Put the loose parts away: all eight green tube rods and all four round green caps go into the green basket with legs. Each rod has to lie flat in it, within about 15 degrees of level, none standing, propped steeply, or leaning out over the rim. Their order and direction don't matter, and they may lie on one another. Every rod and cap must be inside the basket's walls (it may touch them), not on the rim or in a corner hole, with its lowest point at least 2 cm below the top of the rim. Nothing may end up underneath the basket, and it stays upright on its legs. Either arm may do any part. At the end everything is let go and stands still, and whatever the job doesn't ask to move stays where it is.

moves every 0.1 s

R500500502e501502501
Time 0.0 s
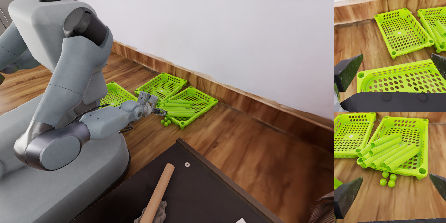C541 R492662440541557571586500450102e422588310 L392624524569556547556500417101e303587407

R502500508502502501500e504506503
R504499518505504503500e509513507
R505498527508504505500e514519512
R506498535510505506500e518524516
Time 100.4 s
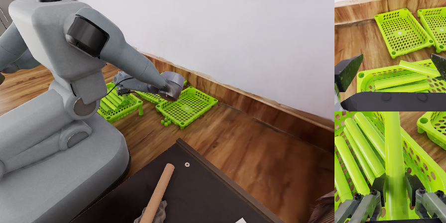C541 R418677495476576560596508528029e505596395 L392624524569556547556500417101e303587407

R468502509503484498490
R468504508502485498490
R468504509502485498490e494490537
R468507509502485497490e492488539
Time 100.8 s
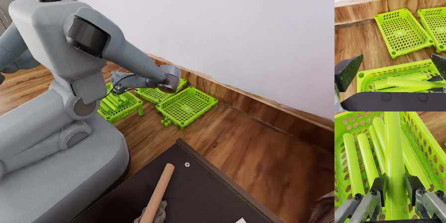C541 R403677498464575556587505549029e502593408 L392624524569556547556500417101e303587407

R470508510503484497490
R471513509502484498490
R473517509502485498490
R483523508502489498490
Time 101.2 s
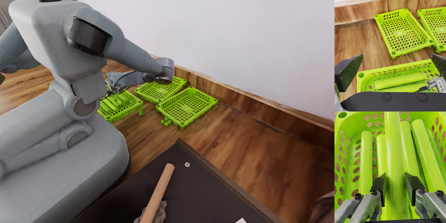C541 R391681501454574550575502566029e498591419 L392624524569556547556500417101e303587407

R491529505501493498490
R500529502500497498490
R500524500
R501517499e492514491
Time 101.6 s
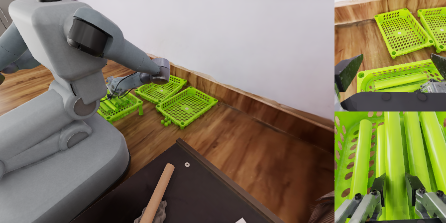C541 R389691502452574548570499571029e493593423 L392624524569556547556500417101e303587407

R500512500e494514489
R500506500499501500514
R501502501500501500509
R501500501500501500507
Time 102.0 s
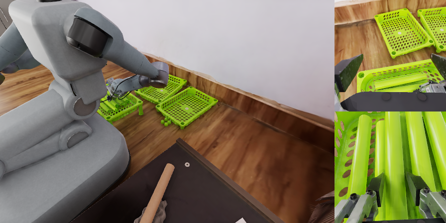C541 R388694502453574548570499571037e491596420 L392624524569556547556500417101e303587407

hold
hold
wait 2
R503491498
R505482495
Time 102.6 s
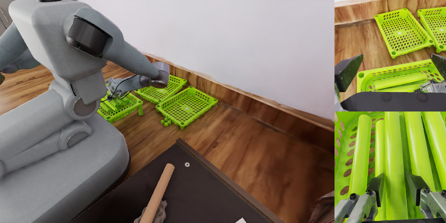C541 R389692501453574547571500570037e493595419 L392624524569556547556500417101e303587407

R506473497
R506468499
R511466498501499500510
R515467496501499500509
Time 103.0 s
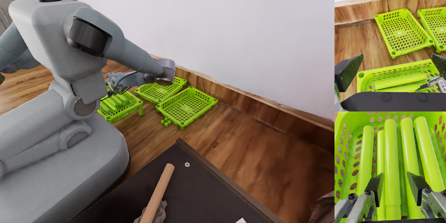C541 R394681499453575547571500571042e500590417 L392624524569556547556500417101e303587407

R521468494501500500507
R523467492
R514479495
R502491500e506491503
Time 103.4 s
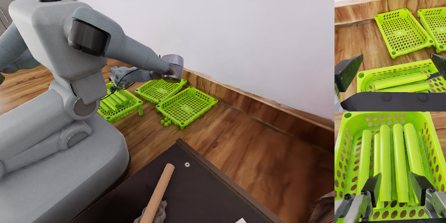C541 R401671497453574548571499570046e508584413 L392624524569556547556500417101e303587407

R497498500e501495505
R500499501
hold
hold
R513503494499502500500
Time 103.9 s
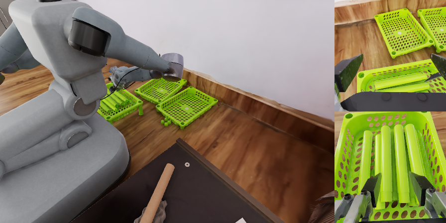C541 R401671497453574548571499570046e508583413 L392624524569556547556500417101e303587407

R526506488498505499500
R533509485497507499500
R530507484498506499500e515488485
R530508484498506499500e514486486
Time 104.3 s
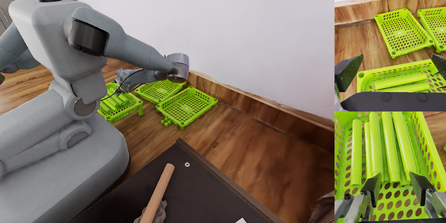C541 R414674491459576550577501563046e514580405 L392624524569556547556500417101e303587407

R532507485498506499500
R533507485498507499500
R532507485498507499500
R530508484497507499500
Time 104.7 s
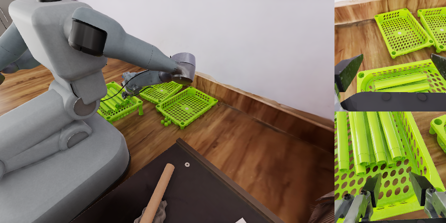C541 R428677486465578551583501555046e518577397 L392624524569556547556500417101e303587407

R530508484497507499500e509489483
R530508484498506499500e509489484
R532508485498506499500
R533509485498507499500
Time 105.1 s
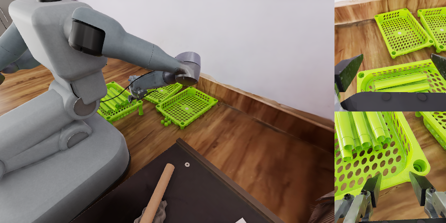C541 R441680479471581552588501547046e522573389 L392624524569556547556500417101e303587407

R532509485498507499500
R531510485497507499500
R531510484497507499500
R531510485498507499500
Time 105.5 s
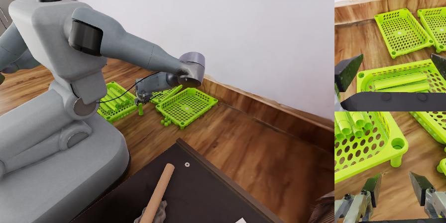C541 R452683475477582552592501539046e524570382 L392624524569556547556500417101e303587407

R532512484497507499500
R532513484497506499500
R532513485498506499500
R532514484497507499500
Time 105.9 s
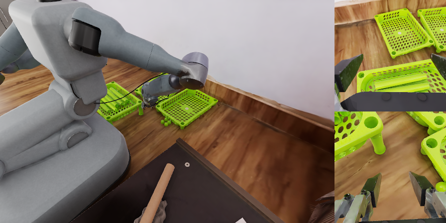C541 R467688468484585551596501529046e525568374 L392624524569556547556500417101e303587407

R531515484497507499500
R531515485498507499500
R532516484497507499500
R519511490498504499500
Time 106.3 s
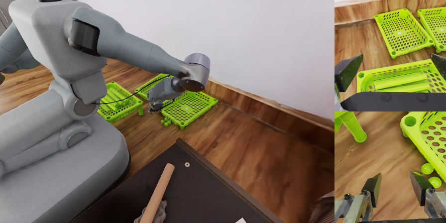C541 R478693463489586549598501520046e525567370 L392624524569556547556500417101e303587407

R516509492499504499500
R517510491499504500500
R521512490498504499500
R512507494499503499500
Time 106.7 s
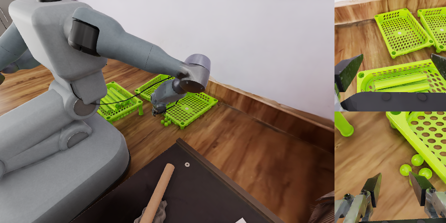C541 R485697460493587548599500514046e525567368 L392624524569556547556500417101e303587407

R508505495499502500500
R509506495499502500500
R511506496
R508505496499502500500
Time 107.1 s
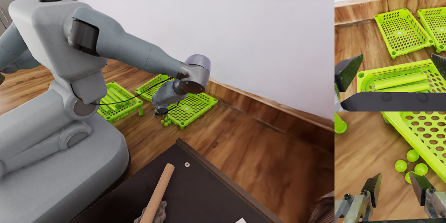C541 R489699458494588548599500512046e524567367 L392624524569556547556500417101e303587407

R507504496
R507504497500502500500
R508504497
R507504497499502500500
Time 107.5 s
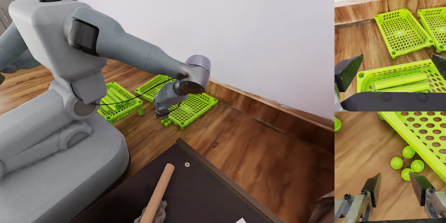C541 R491700457495588547600500510046e524567367 L392624524569556547556500417101e303587407

R505503498
R502502500
hold
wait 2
R499511506
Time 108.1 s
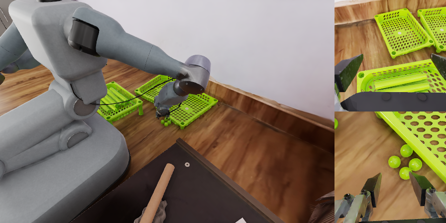C541 R492701457496588547600500509046e524568368 L392624524569556547556500417101e303587407

R498521512
R498525514
R501525513
R502522511
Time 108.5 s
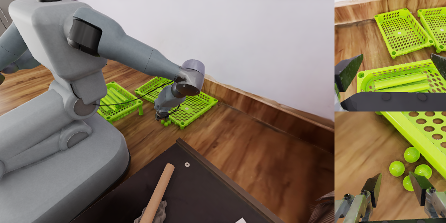C541 R491710462496588547600500509046e522574374 L392624524569556547556500417101e303587407

R502518509
R501514507
R500511506
R500506503
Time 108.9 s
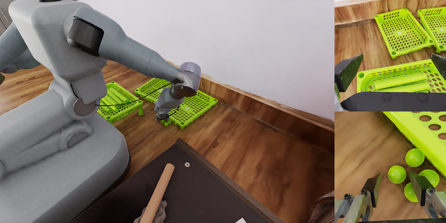C541 R491716465496588547600500509046e520578378 L392624524569556547556500417101e303587407

R501502501
R500500500501500500460
R500500501501500500460
R500500500500500500465
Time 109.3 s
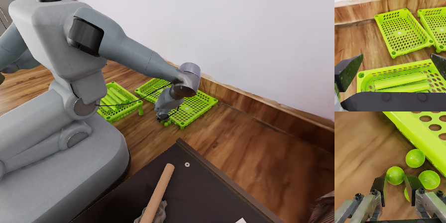C541 R491716465496588547600500509028e520579378 L392624524569556547556500417101e303587407

R500500500500500500473
R501500500500500500473
R501500500500500500473
R500488500
R500476500
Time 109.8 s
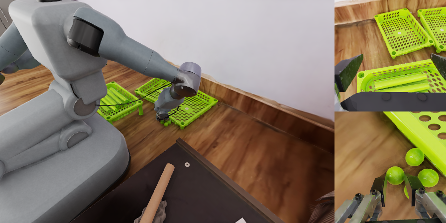C541 R491714464496588546600500509028e521577377 L392624524569556547556500417101e303587407

R500466502
R499463504
R496462504501499500490
R494462505
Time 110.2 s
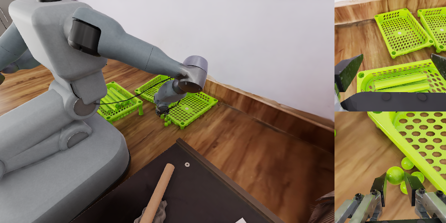C541 R491700465496588547600499509028e524570373 L392624524569556547556500417101e303587407

R495477504
R497491503
hold
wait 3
R492490503500499500490
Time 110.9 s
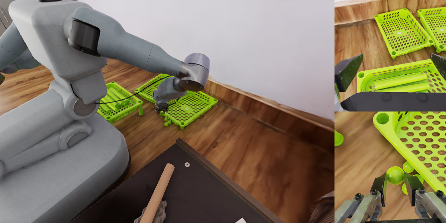C541 R490696465496588547600499509028e525567371 L392624524569556547556500417101e303587407

R483480507
R475475511501498501490
R472475512
R471478512501498500490
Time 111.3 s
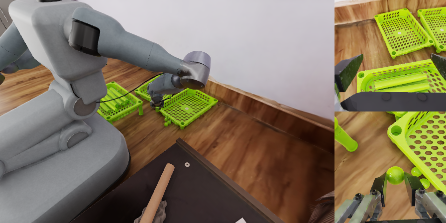C541 R481687468496588547599499511028e525566372 L392624524569556547556500417101e303587407

R469479513
R468482513
R468484514501498501490
R466487514501498501490
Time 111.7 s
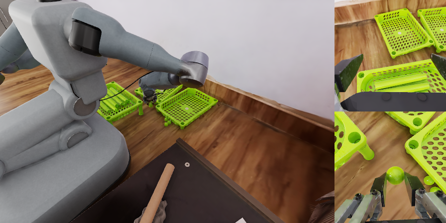C541 R469681473495588547599499513028e524568378 L392624524569556547556500417101e303587407

R466490512501498501490
R464493511
R465494511e494509527
R465496512501498500490e493509530
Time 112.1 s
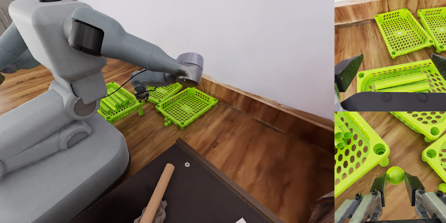C541 R456678478494588548599500514028e522573387 L392624524569556547556500417101e303587407

R466497513
R466500512
R465501512500499501490
R467502512
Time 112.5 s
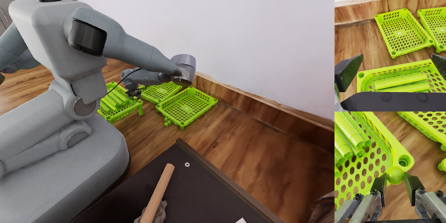C541 R444677482493587548599499516028e518578396 L392624524569556547556500417101e303587407

R469503512501499500490e486511527
R467505512e484511528
R469508511500498500490
R470512511
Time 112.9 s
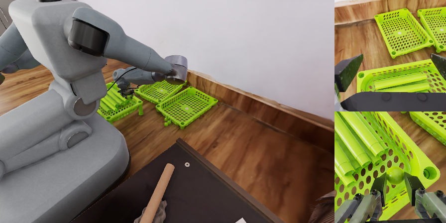C541 R431679487492587549598499518028e511583407 L392624524569556547556500417101e303587407

R472516510500499500490
R480524507
R489531504
R496534500
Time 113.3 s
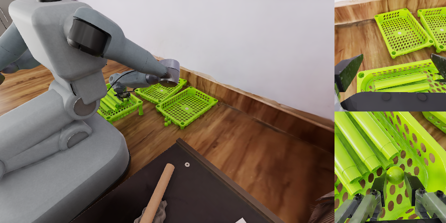C541 R422689491491587549598499519028e503590412 L392624524569556547556500417101e303587407

R498532499
R501527499
R501523499e492512493
R500515500e494511492
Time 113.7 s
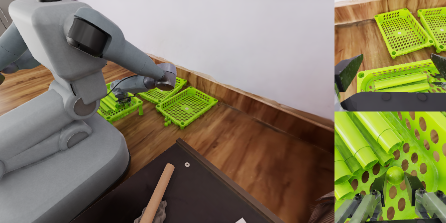C541 R422698491491587549598499519028e500594412 L392624524569556547556500417101e303587407

R499511499
R500505500500500501514
R499502501500500501509
R499501501500500500507
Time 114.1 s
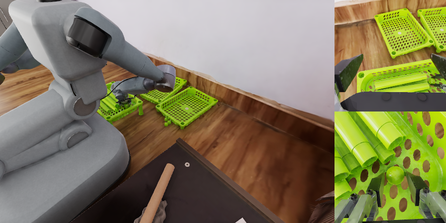C541 R422700490491587549598500519036e499595410 L392624524569556547556500417101e303587407

R500500501
hold
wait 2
R500491498
R500481495
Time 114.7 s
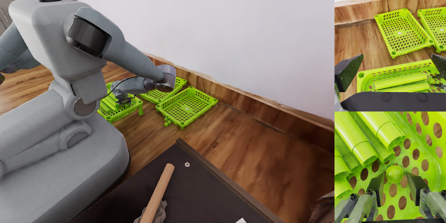C541 R422699489491587548598499519037e500595410 L392624524569556547556500417101e303587407

R503468496
R505460498e516488491
R510457498501500501510e520483490
R513457496501500501510
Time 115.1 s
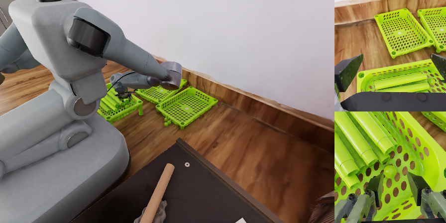C541 R425686488491587548598500519039e506590407 L392624524569556547556500417101e303587407

R520457494501500500507
R521457492
R512473496
R502489500e506489502
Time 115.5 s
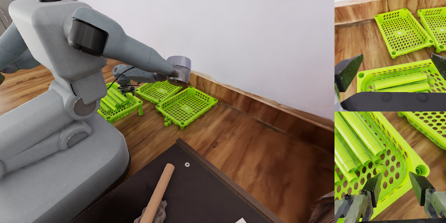C541 R433671485491587549598499518046e514582402 L392624524569556547556500417101e303587407

Re502493505
hold
hold
hold
R507505498500502501500e503499494
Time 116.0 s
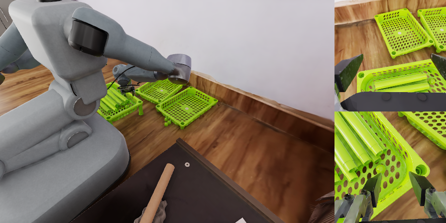C541 R433671485491587549598500518046e515580401 L392624524569556547556500417101e303587407

R531520491501509502500e508498476
R563538479501517502500e514497453
R588552459501521502500e515493435
R601552444502522500500e514487426
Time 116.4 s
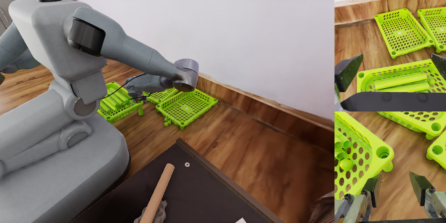C541 R459685476500584554600503495046e520578383 L392624524569556547556500417101e303587407

R603547429503520498500e509482426
R591536425503516497500e504478433
R571524430502511496500e500480447
R543512453501506497500e499486467
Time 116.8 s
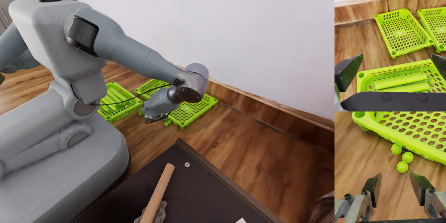C541 R493697450515581557597500475046e522570359 L392624524569556547556500417101e303587407

R516506479e499494487
R502502496
R500501500
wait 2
R502510506
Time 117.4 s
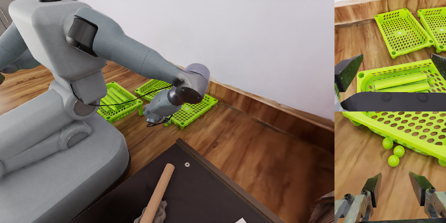C541 R495698447516581557596499474046e521570357 L392624524569556547556500417101e303587407

R503519513
R506524517
R508525516
R509523514
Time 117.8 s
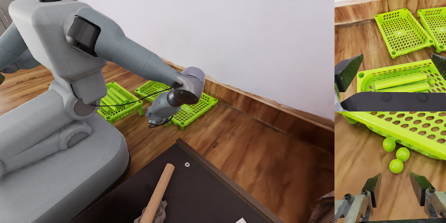C541 R496707453515581557597500474046e520576364 L392624524569556547556500417101e303587407

R508521513
R507518511
R505516510
R505512507
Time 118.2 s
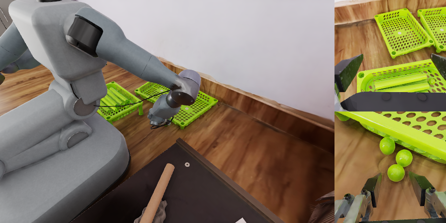C541 R498714458516581557597500474046e518581369 L392624524569556547556500417101e303587407

R504509506
R503505502
R501502501
R500501500500500500460
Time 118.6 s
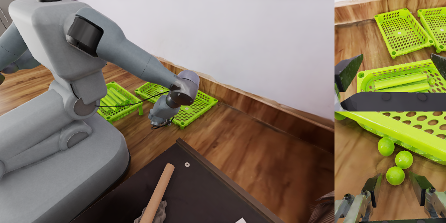C541 R499716459516581557597499474046e517582371 L392624524569556547556500417101e303587407

R500501500500500500460
R500501500500500500466
R500500500500500500473
R500500499500500500473
R500500499500500500473
R500489499
